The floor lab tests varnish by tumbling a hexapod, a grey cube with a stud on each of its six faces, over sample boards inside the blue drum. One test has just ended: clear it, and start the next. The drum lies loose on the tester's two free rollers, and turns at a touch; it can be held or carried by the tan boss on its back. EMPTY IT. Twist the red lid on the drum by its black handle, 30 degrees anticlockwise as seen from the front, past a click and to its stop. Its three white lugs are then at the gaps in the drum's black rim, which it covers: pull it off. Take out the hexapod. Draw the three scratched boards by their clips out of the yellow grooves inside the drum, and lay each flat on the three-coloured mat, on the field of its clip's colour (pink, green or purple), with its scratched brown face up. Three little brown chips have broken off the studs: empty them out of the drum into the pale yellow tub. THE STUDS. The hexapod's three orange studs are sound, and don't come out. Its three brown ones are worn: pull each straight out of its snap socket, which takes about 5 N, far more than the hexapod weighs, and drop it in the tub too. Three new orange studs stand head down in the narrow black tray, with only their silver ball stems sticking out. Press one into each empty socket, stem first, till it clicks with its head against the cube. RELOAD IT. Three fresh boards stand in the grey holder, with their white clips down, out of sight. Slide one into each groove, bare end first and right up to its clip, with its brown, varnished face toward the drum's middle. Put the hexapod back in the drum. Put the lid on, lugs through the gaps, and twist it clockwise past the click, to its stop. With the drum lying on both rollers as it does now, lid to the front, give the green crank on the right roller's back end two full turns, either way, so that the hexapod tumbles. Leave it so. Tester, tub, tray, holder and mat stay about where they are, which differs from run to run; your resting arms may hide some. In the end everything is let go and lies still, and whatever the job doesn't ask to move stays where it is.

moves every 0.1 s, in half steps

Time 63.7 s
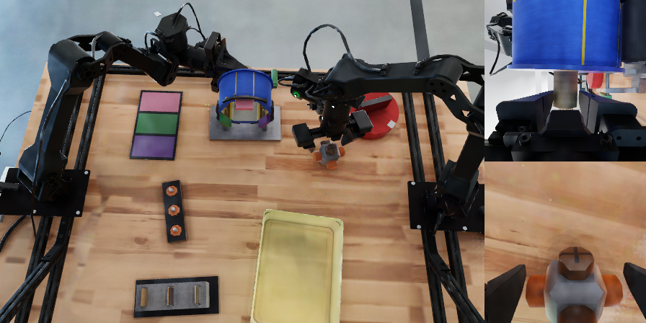C569 R548705336505599487598498520078 L498680378593500463500600501031

R502496488539502509500
R502496488537500509500
R502494486537500509500
R504494486537502507500
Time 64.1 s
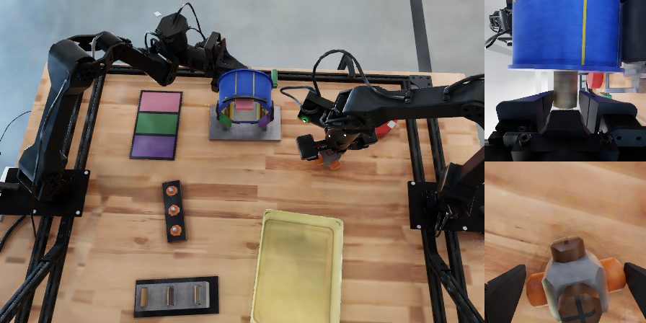C569 R548704334499599514598498520078 L498680378593500463500600501031

R504494486539502509500
R503494488539502509500
R504494486537502507500
R504496486537502507500
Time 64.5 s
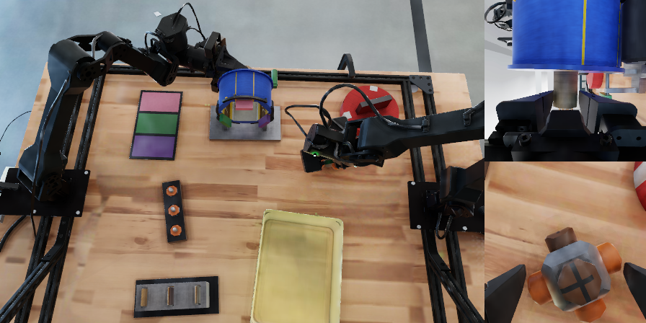C569 R549703332494591541598498520078 L498680378593500463500600501031

R504494486537502509500
R504494486539502509500
R504494486537502509500
R504494486537500509500
